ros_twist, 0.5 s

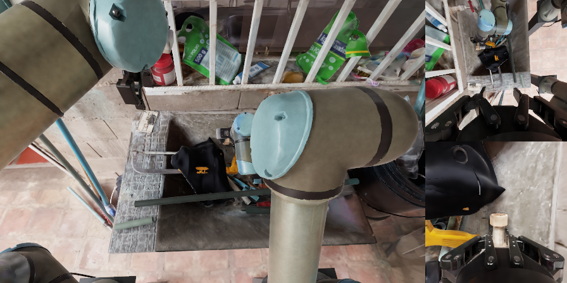R 595 -128 -61, 40 0 -92, 92 0 40, 31. L 450 146 377, 0 1 -100, -99 11 1, 71. Camera 80 -1 757, 53 -3 -85, -3 -100 1

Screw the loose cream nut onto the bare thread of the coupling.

right_twist: {linear: {x: -0.002, y: 0.000, z: 0.005}, angular: {x: 0.00, y: 0.00, z: 0.00}}
right_gripper: {position: 0.043}
left_twist: {linear: {x: 0.000, y: 0.000, z: 0.000}, angular: {x: 0.00, y: 0.00, z: 0.00}}
left_gripper: {position: 0.070}
